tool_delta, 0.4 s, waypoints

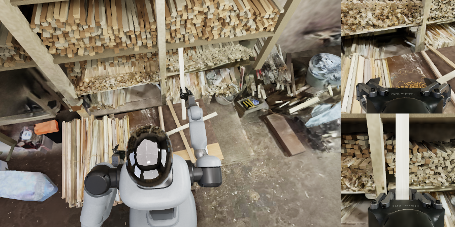R 98 1247 897, -21 31 93, 97 0 22, 30. L -300 1330 473, 6 55 83, 100 -1 -7, 102. Camera 1597, 0 88 48, 100 0 0

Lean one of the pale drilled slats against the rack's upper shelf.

R501505590499500500485
